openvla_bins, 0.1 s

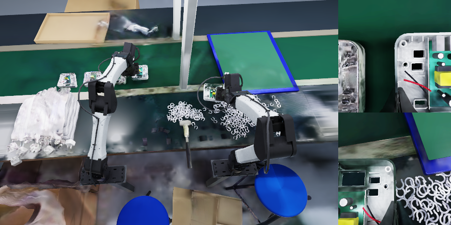R 280 -102 975, 4 -20 98, 99 10 -2, 2. L -224 -235 1116, -6 7 100, 100 -7 7, 2. Camera 928, -1 -46 -89

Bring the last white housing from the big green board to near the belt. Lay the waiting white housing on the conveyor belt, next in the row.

105 137 125 128 116 103 0 128 128 128 129 128 128 0
